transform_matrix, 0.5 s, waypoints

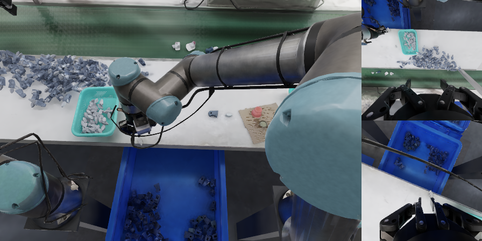R 246 138 50, 0 0 -100, -39 92 1, 30. L 368 455 425, 47 2 -88, -2 100 1, 88. Camera -118 -16 750, 51 3 -86, 4 -100 -1
right matrix: -0.922 -0.388 -0.005 0.246 -0.388 0.922 0.004 0.138 0.003 0.005 -1.000 0.050; gripper: 0.030
left matrix: -0.881 -0.021 0.472 0.368 -0.016 1.000 0.015 0.455 -0.472 0.006 -0.881 0.425; gripper: 0.088

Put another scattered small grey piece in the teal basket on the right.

right matrix: -0.900 -0.436 -0.005 0.226 -0.436 0.900 0.004 0.155 0.003 0.006 -1.000 0.016
